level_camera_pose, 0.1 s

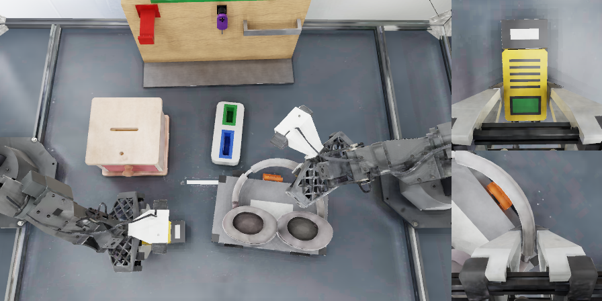R 165 694 170, -17 97 17, 66 -2 75, 12. L -161 768 51, 34 94 1, 3 0 -100, 46. Camera 792, 1 96 30, 100 -1 0
R541673293483597517566498575012 L460692263534594501503500400046

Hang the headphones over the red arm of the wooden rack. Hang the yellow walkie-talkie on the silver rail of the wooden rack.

R537661294480596522565496576000 L460692263534594501503500400031
